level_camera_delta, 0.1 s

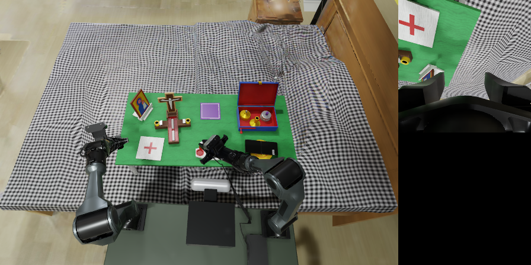R 29 966 462, -64 50 58, -67 1 -74, 16. L -356 888 420, -16 85 50, -95 0 -30, 61. Camera 1347, 1 88 47, 100 -2 0

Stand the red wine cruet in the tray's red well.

R497521499499499500493 L500500500500500500501
